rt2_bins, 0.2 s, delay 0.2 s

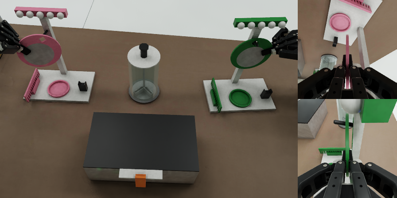R 666 -320 180, -13 90 -42, 99 14 -1, 6. L 582 422 192, 21 -46 -86, 92 40 0, 6. Camera 36 4 733, 59 4 -81, 9 -100 1

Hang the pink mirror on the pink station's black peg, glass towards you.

0 128 128 128 128 128 128 255 128 128 128 128 128 128 255
